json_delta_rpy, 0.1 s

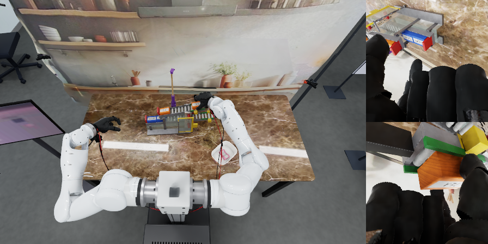R 593 -111 247, -6 63 -78, -100 -9 0, 39, tips 1 -115 211, 11 -170 196, -24 -127 100, -12 -128 91, 9 -120 81. L 398 356 269, 2 -89 -46, 88 23 -41, 45, tips -34 116 205, -20 167 199, -28 125 101, -16 123 93, 2 118 87. Camera -164 -33 1264, 53 1 -85, 3 -100 0

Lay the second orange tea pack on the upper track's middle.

{"right": {"grip": 0.31}, "left": {"grip": 0.48}}
